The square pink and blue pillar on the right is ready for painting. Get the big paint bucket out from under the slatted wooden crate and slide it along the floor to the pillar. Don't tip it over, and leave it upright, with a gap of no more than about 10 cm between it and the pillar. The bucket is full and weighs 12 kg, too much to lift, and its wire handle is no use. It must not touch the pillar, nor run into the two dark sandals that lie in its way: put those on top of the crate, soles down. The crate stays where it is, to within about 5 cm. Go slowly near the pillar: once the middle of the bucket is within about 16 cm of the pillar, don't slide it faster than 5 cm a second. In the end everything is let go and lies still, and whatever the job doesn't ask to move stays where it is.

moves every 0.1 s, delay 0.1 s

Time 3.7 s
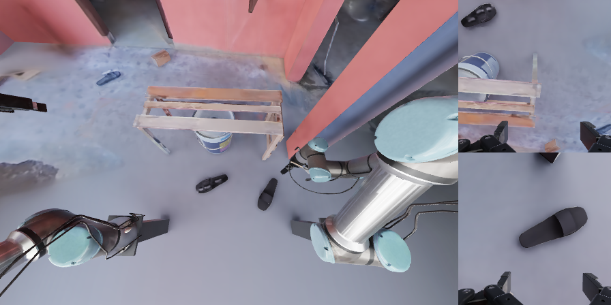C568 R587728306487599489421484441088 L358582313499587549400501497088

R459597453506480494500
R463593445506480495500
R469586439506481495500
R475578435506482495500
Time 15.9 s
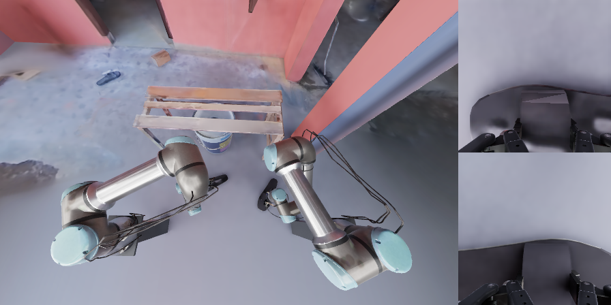C568 R572795268500600500449500414055 L454793294500600500591500541054

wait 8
R500494500 L500494500
R500487500 L500488500
R499470500 L500471500
R499455499 L501456501500498500490
R494437500500498500490 L499438501500494500490
R490424501500496500490 L496425502500490500490
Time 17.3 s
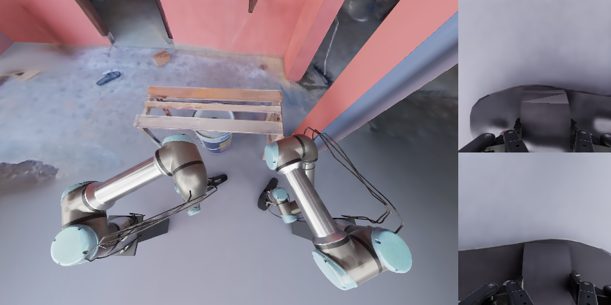C568 R572789269500600500449500414055 L453788294500600500591500541054

R484415503500493500490 L492416503500485500490
R480410504500491500490 L489411504500480500490
R484431503499492500490 L490430503500484500490
R482430503499492500490 L488429503500481499490
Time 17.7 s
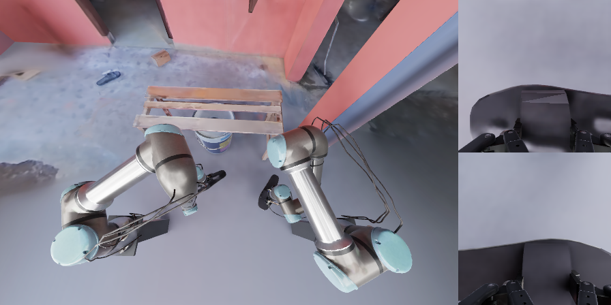C568 R568770270500600500453500412055 L451769294499600500586501551054

R480428503499491500490 L487427503500480499490
R476420504500490500490 L485419504500477499490
R474414505500489500490 L484413504500474500490
R480432503500491500490 L488432503500480500490
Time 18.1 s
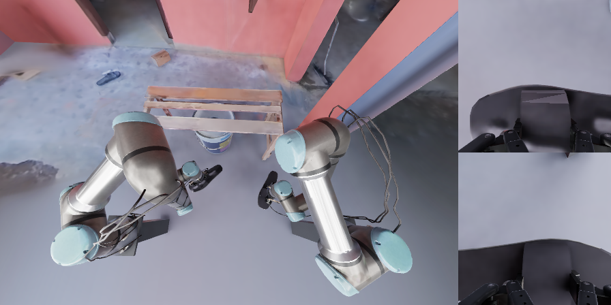C568 R563752272500600500459500409055 L448751295500600500577500564054

R480431503500491500490 L487430503500479500490
R479428504500491500490 L486428504500478500490
R476421505500490500490 L485420504501476500490
R474414506500489500490 L484413504501474500490
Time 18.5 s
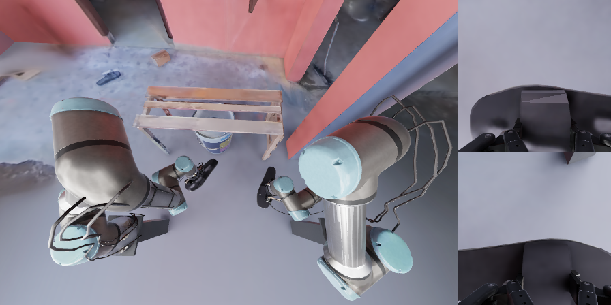C568 R558735273500600500466500406055 L445734296500600500563501577054

R480432503500491500490 L487432503501480500490
R479430504500491500490 L486430503500479500490
R479428504500490500490 L486428504500479500490
R476420506500489500490 L484420504500476499490
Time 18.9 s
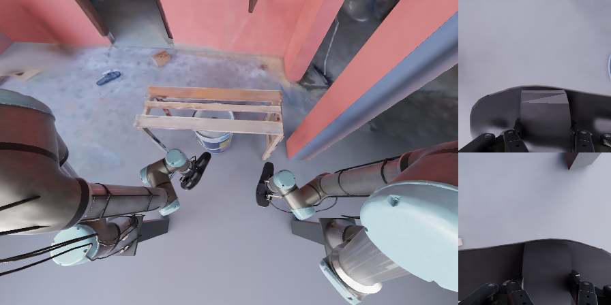C568 R552715275500600500475500403055 L441714297499600500546500589054

R474414507500489500490 L483413504500474499490
R480432505500491500490 L487431503500480499490
R480430505500491500490 L487430504500480500490
R479428505500491500490 L487427505500479500490
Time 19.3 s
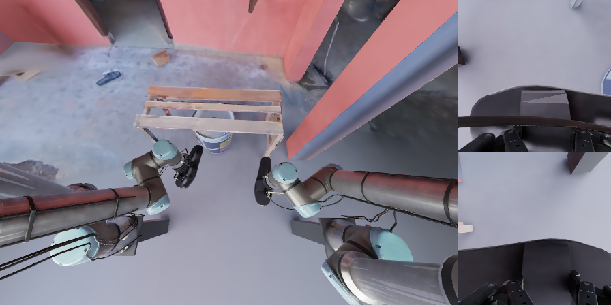C568 R546696277500600500483500401055 L438695298500600500528500596054

R479421511500491500490 L488421510500480500490
R480416516500492500490 L488416516500481500490
R485419522500493500490 L491420522501486499490
R490424527500495500490 L493425526501490499490
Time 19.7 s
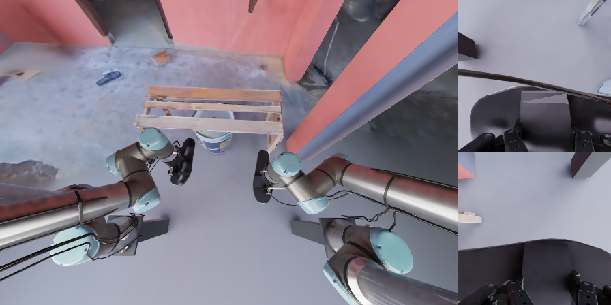C568 R542680280500600500490500401055 L435679300499600500514500599054

R494439525500497500490 L496440525501494499490
R497453522 L498453522500496500490
R499469515 L499469515
R500482509 L500481510
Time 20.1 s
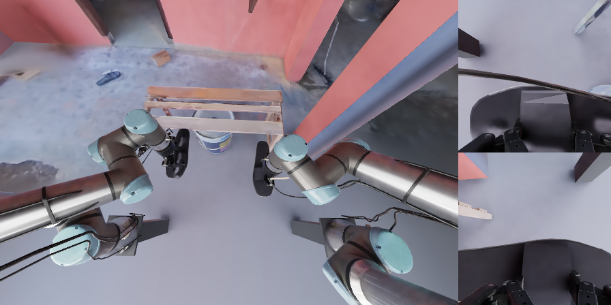C568 R540663286500600500493500400055 L434663306500600500507500600054

R500490505 L500489506
R500495502 L500493503
R500498501 L500496502
L501497501
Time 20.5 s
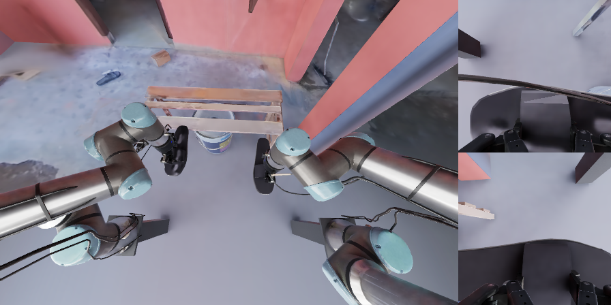C568 R540661287500600500493500400055 L434661307499600500506501600054

L501498501
hold
hold
hold
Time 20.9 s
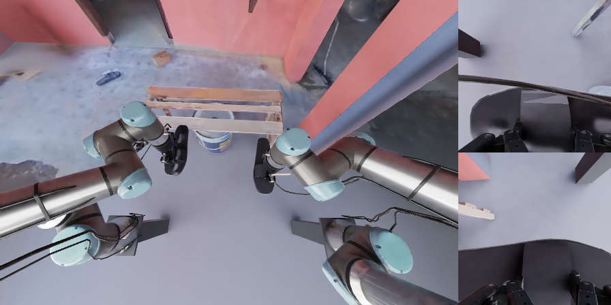C568 R540661287500600500493500400055 L434660308500600500506500600054

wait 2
R498499505
R493497519
R485494541
R477492566
R471491592
R467493615
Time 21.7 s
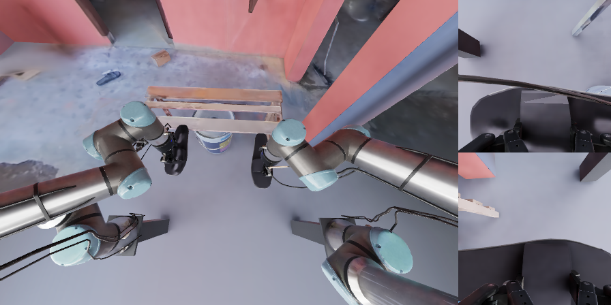C568 R536659296500600500493500400055 L434660308500600500506500600054

R467498634
R475501607
R478508615
R483515621
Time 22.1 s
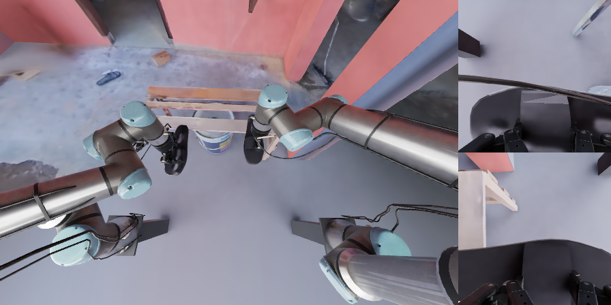C568 R528658324500600500493500400055 L434660308500600500506500600054

R486523631
R491520604
R495526603
R499529598
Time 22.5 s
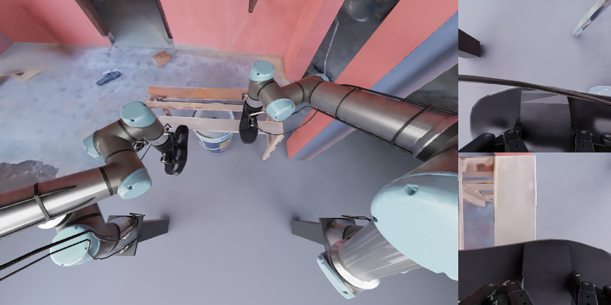C568 R524662355500600500493500400055 L434660308500600500506500600054

R502532594
R505531584
R505526564
R504518542
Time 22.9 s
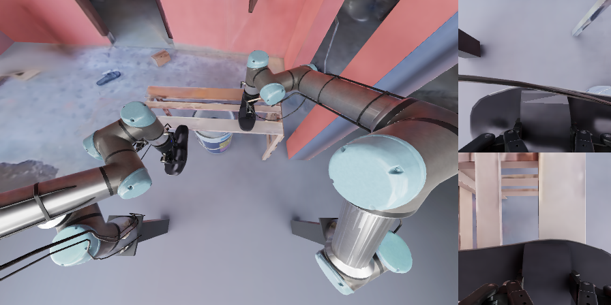C568 R524668375500600500493500400055 L434660308500600500506500600054

R503512524
R502507512
R501504505
R501503502
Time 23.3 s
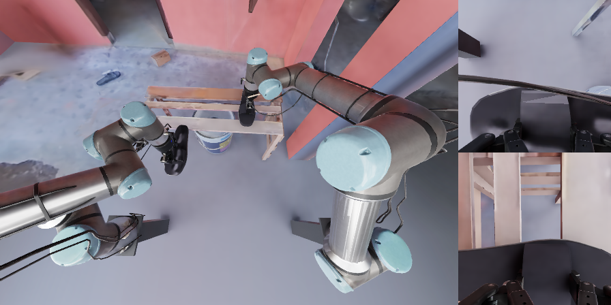C568 R525672383500600500493500400055 L434660308500600500506500600054

R500502501
hold
L502499505
L507496519
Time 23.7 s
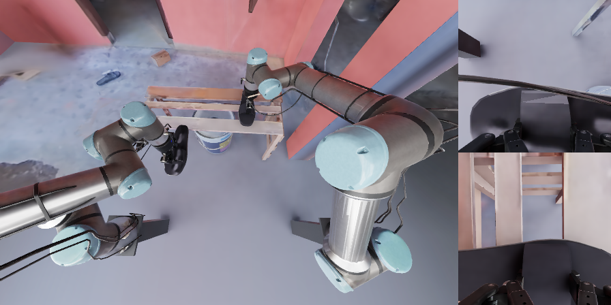C568 R525672383500600500493500400055 L434660308499600500506500600054

L515494540
L521492566
L525494593
L524498617
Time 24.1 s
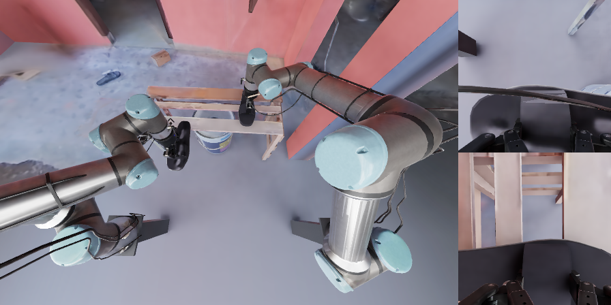C568 R525672383500600500493500400055 L437659316499600500506500600054

L518506636
L511508610
L502515616
L493523619
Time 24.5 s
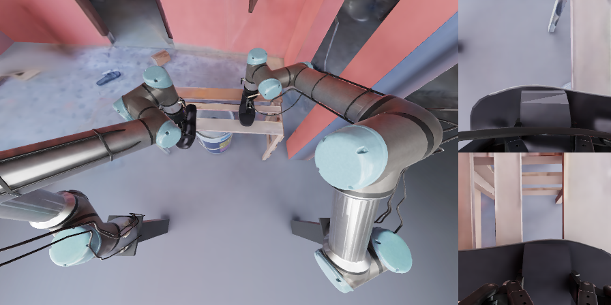C568 R525672383500600500493500400055 L442659344500600500506500600054

L484530624
L484526598
L479528591
L477527577
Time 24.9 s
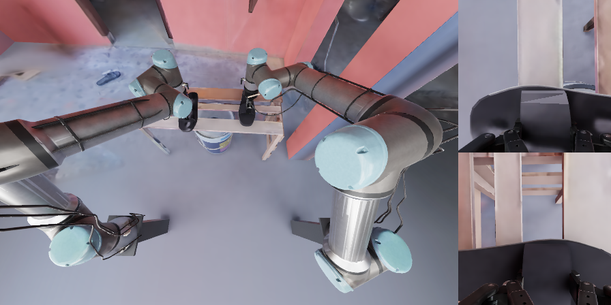C568 R525672383500600500493500400055 L440665371500600500506500600054

L480523561
L484517543
L490511526
L494506514
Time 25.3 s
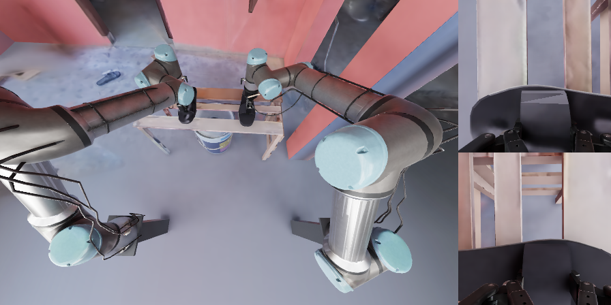C568 R525672383500600500493500400055 L435670387500600500506500600054

L497503507
L498501503
L499501502
L499500500
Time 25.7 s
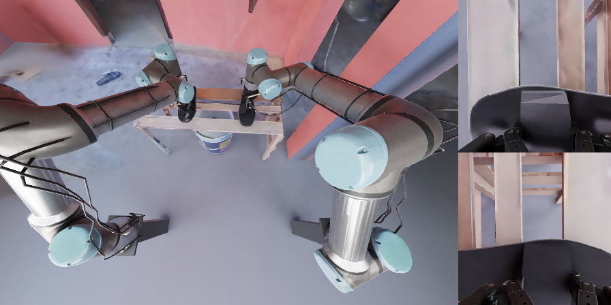C568 R525672383500600500493500400055 L434672389500600500506500600054

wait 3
R500501500 L500501499
R500502500
R500503500 L501502500
R501504499 L501502500
